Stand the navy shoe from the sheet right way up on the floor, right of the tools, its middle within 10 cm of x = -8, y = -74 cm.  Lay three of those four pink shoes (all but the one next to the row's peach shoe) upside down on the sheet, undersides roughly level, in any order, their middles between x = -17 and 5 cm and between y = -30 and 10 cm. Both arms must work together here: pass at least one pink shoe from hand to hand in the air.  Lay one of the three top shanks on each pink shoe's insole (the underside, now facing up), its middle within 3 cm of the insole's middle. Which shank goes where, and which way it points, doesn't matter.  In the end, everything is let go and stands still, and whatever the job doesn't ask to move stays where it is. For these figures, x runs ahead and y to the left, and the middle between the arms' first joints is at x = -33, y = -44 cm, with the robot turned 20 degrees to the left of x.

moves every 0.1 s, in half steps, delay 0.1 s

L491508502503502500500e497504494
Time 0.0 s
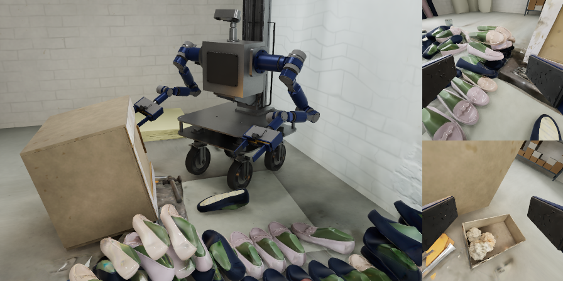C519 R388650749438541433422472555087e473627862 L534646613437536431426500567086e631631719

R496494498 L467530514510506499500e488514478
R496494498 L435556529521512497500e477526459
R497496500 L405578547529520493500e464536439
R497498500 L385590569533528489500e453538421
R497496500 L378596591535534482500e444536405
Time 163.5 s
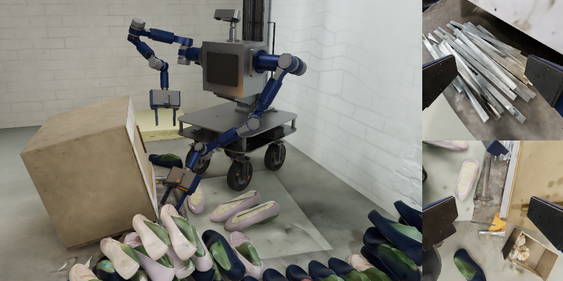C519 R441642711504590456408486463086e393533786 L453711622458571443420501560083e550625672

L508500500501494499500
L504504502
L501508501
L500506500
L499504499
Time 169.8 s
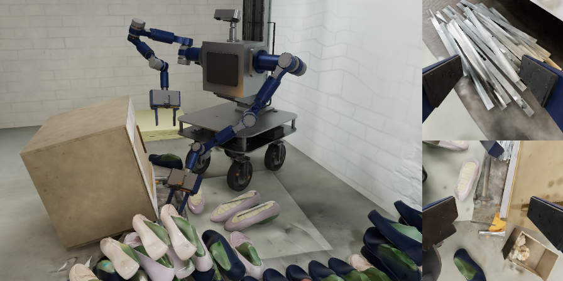C519 R441642711504590456408486463086e393533786 L456715623466575443414501552069e545622674

L500500500500500500495
L500500500500500500495
L500500500500500500495
L500500500500500500495
L501500501500500500495
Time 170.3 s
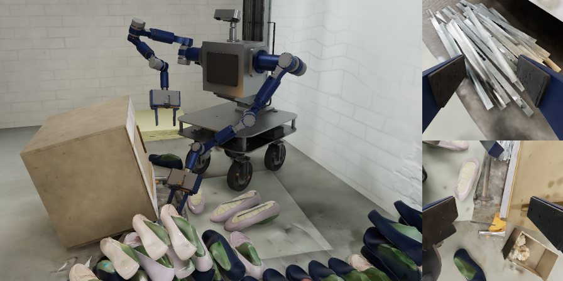C519 R441642711504590456408486463086e393533786 L456715623466575443414501552060e545622674

L500500500500500500495
L500500500500500500495
L500500500500500500495
L500500500500500500495
L500500500500500500495
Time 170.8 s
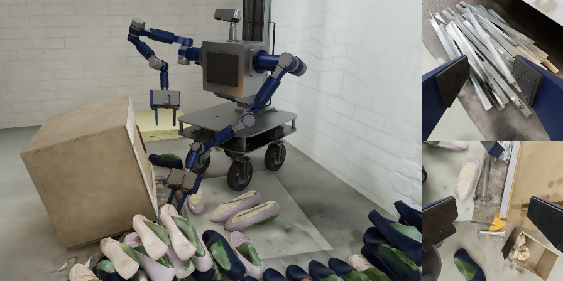C519 R441642711504590456408486463086e393533786 L456714623466575443414501552051e545622674

L500500500500500500495
L500500500500500500495
L500500500500500500495
L500500500500500500495
L500500500500500500495
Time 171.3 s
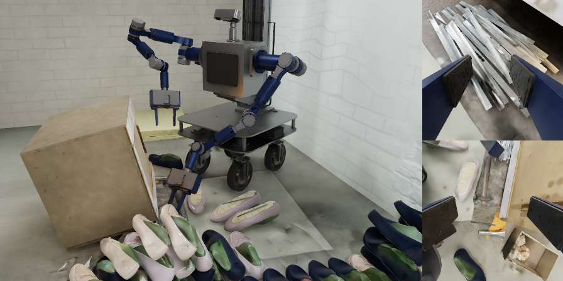C519 R441642711504590456408486463086e393533786 L456714623466575443414501552044e545622674

L500500500500500500495
L500500500500500500495
L500500500500500500495
L500500500500500500495
L500500500500500500495
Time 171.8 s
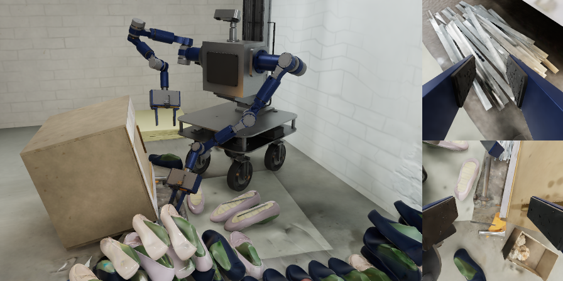C519 R441642711504590456408486463086e393533786 L456714623466575443414501552036e545622674

L500500500500500500495
L500500500500500500495
L500500500500500500495
L500500500500500500495
L500500500500500500495
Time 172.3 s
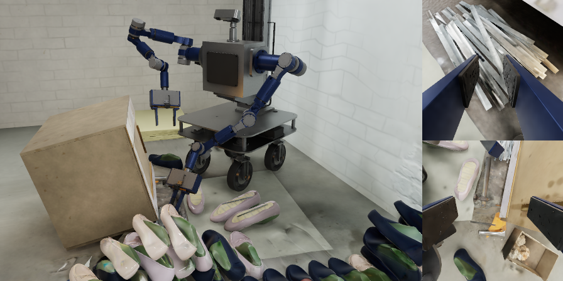C519 R441642711504590456408486463086e393533786 L456714623466575443414501552027e545622674

L500500500500500500495
L500500500500500500495
L500500500500500500495
hold
hold
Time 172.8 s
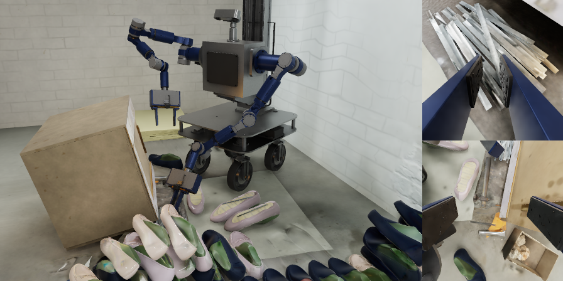C519 R441642711504590456408486463086e393533786 L456714623466575443414501552020e545622674

hold
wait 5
L500494500500500500506
L500488500500500500506
L493488501499502501500
L490494504499504501500
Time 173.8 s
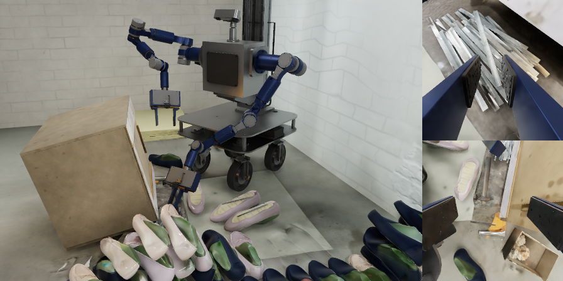C519 R441642711504590456408486463086e393533786 L454712623465574443415500552024e546623674

L489496502499506501500
L490496501
L494498500
L497502500
L499504501
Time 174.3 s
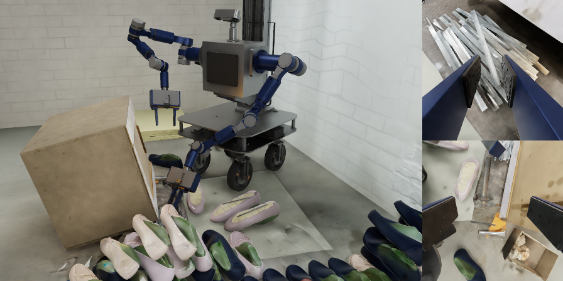C519 R441642711504590456408486463086e393533786 L454712624464574443416500554024e546623674

L500504500
L499504499
L500504500
L499502501
hold
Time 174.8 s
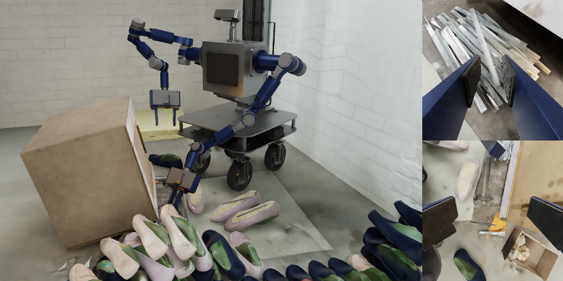C519 R441642711504590456408486463086e393533786 L454714624464574443416501554024e545622674

hold
hold
hold
L500504500
L500506500
L499504499
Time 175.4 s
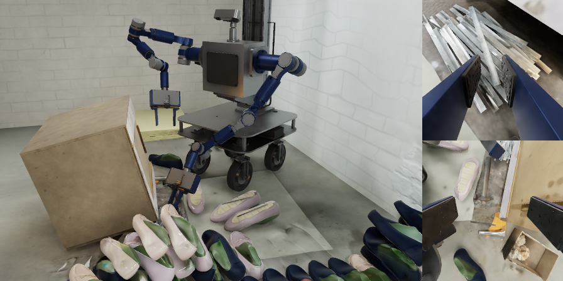C519 R441642711504590456408486463086e393533786 L454714624464574443416501554024e544621674

L499504499
hold
hold
hold
hold
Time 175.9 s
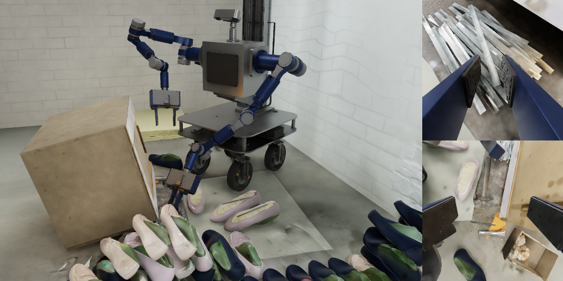C519 R441642711504590456408486463086e393533786 L454715624464574443416501554024e543620674

L501502501
L501504501
hold
hold
hold
hold
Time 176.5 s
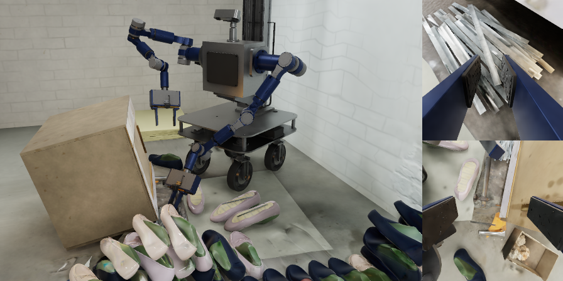C519 R441642711504590456408486463086e393533786 L454715624463574443416501555024e543620674

hold
L500500500499502501495
L500500500499502501495
L500500500500500500495
L500500500500500500495
L500500500500500500495
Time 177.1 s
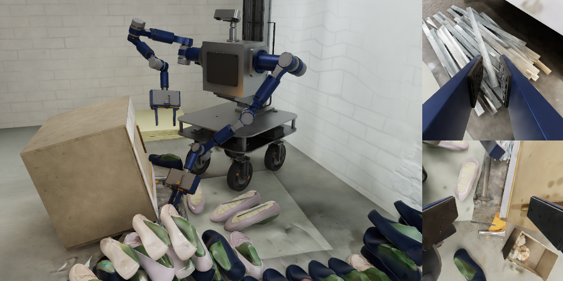C519 R441642711504590456408486463086e393533786 L453715624463573443417501555018e543620674

L500500500500500500495
L500500500500500500495
L500500500500500500495
L500500500500500500495
L500500500500500500495
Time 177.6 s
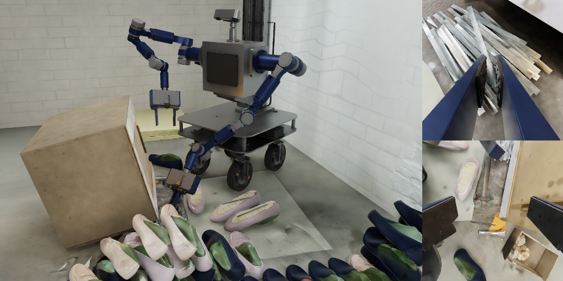C519 R441642711504590456408486463086e393533786 L453715624463573443417501555009e543620674

L500500500500500500495
L500500500500500500495
L500500500500500500495
L500500500500500500508
hold
hold
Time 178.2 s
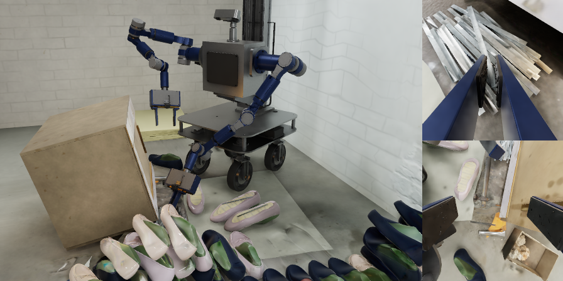C519 R441642711504590456408486463086e393533786 L453715624463573443417501555009e543620674

hold
L500500500500500500490
hold
hold
hold
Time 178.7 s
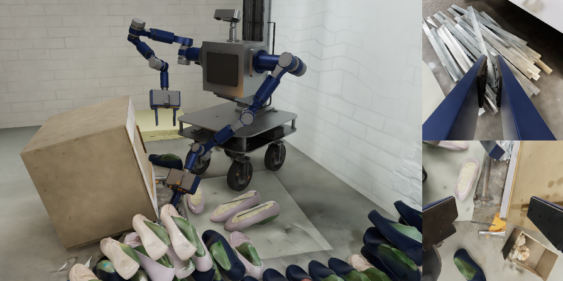C519 R441642711504590456408486463086e393533786 L453715624463573443417501555008e544621674

hold
L501496499
L503494500
L504492502
L506490500
L503492500
hold
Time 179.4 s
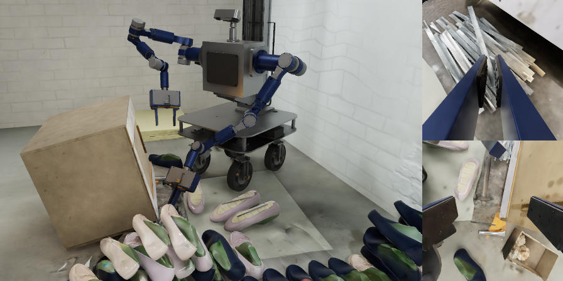C519 R441642711504590456408486463086e393533786 L453712624462573443417500555008e547623674

hold
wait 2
L511474501509496495492
L521448503518494490492
L531448507522494488492
L533452510525494489492
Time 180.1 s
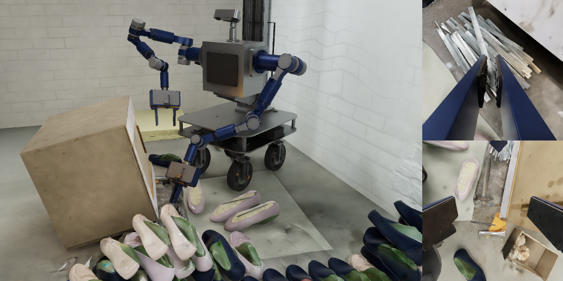C519 R441642711504590456408486463086e393533786 L456705625467579448415500553008e551626674

L532452520519508494492
L527450527511524501492
L527452530507530505492
L528456531505532506492
L528456534505534506492
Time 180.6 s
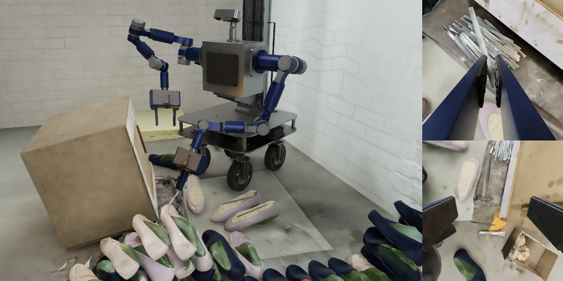C519 R441642711504590456408486463086e393533786 L463691630462585464425495566008e562632671

L528454534504534504492
L528454534504534504492
L527452533505534506493
L527452533505534506493
L527454533505534506493
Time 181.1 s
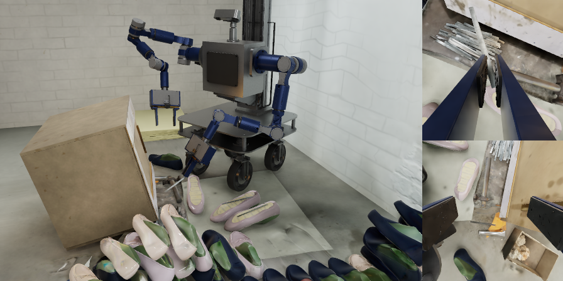C519 R441642711504590456408486463086e393533786 L470678639449584482451488586008e577635663

L527452533504534507493
L527450533504534507493
L528452531505534506493
L528450531504534504493
L516472518503520503493
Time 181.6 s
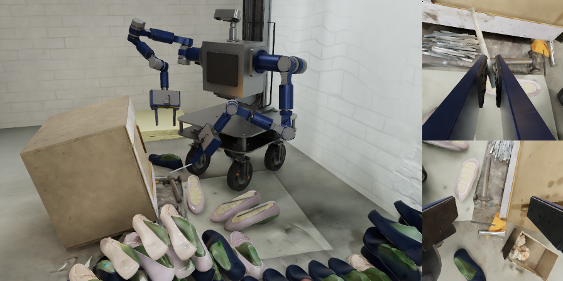C519 R441642711504590456408486463086e393533786 L478664650441581506486482597008e587633653

L503492503
hold
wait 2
L501504501e501502501
L503512506499506499493e501502501
L504524513499512496493e500500500
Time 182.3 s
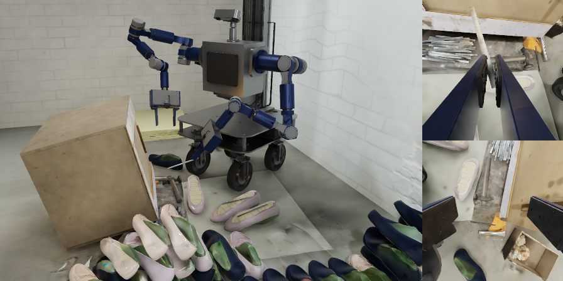C519 R441642711504590456408486463086e393533786 L479663651441580508489482598008e589631650

L506532519502516496493e500500500
L509540525502522496493e503500500
L511548527503526494493e501500499
L514554530504528496493e501500499
L517556533506530497493e504500499
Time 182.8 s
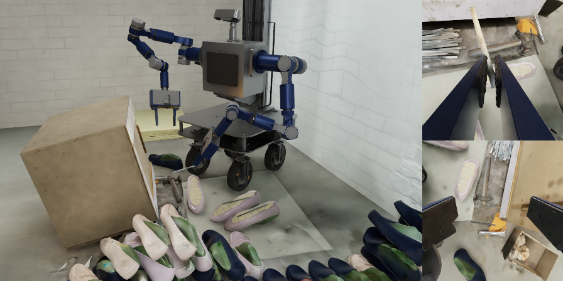C519 R441642711504590456408486463086e393533786 L481675657448583522511481598008e589631650

L519556536509532498493e503500500
L519554536510532502493e503500500
L518552535510528505493e506500500
L519550534511526506500e504500499
L520544531511526509500e504500499
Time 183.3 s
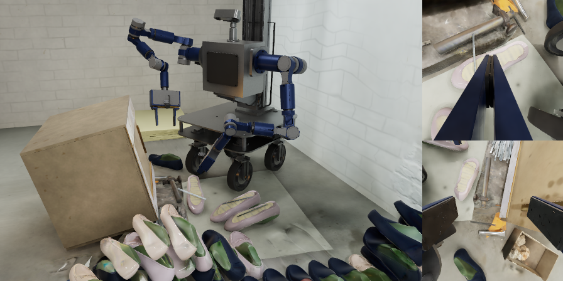C519 R441642711504590456408486463086e393533786 L486688666455580540537475590000e590631650

L517540528514522512500e503500500
L500500500500500500500
L500500500500500500500
L503508506503508506500
L504508504
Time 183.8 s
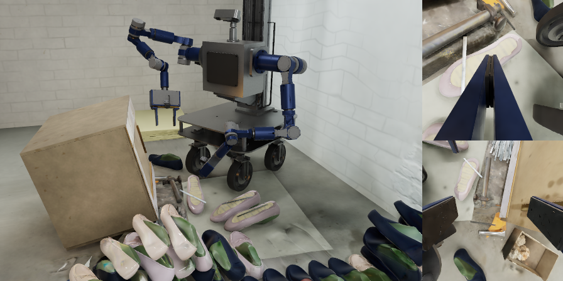C519 R441642711504590456408486463086e393533786 L488694670456575550548473583000e590631650

hold
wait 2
L473514497489500494530
L449528497478502488530
L441532494474504486513
L438530497474504486500
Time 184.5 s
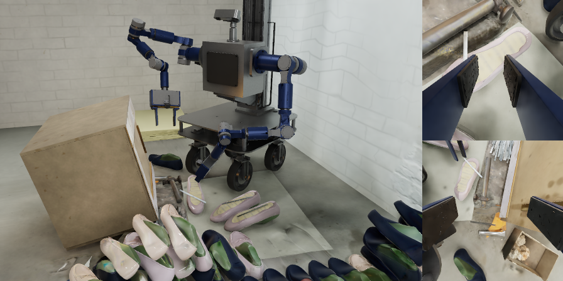C519 R441642711504590456408486463086e393533786 L483699670462582543548478585030e583630651

L462514499485502492500
L467512500488502492500
L463518498485502489500
L462516499485502492500
L476508500492502497500
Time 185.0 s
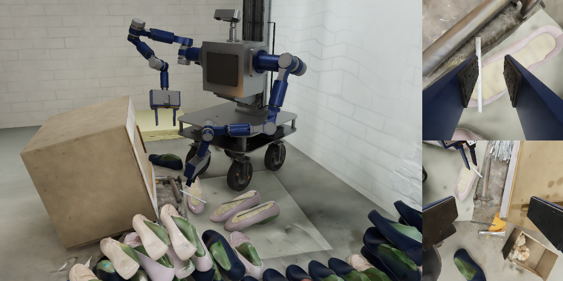C519 R441642711504590456408486463086e393533786 L471705669472592529548487587030e565626654

L482508500493502495500
L480510499493500495500
L480508499493500495500e470496524
L484506501494500497500e475498526
L486504502496500498500
